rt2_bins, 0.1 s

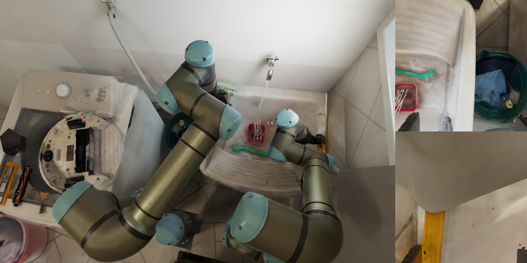R 471 -328 313, 2 -54 -84, -3 84 -54, 88. L 454 127 594, 0 -1 -100, -4 100 -1, 87. Camera 72 6 1391, 33 16 -93, 20 -97 -10

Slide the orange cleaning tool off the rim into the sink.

0 128 128 127 128 128 128 0 128 128 128 128 128 128 1
